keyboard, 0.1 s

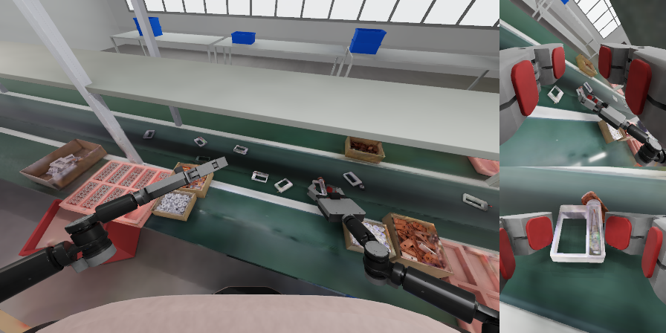R 379 718 530, 0 45 89, 100 3 -1, 33. L -104 460 449, 77 11 63, 50 -72 -48, 46. Base. Camera 751, 1 73 69, 100 -1 0

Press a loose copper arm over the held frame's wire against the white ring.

R> a3 f1 x9 L> x1
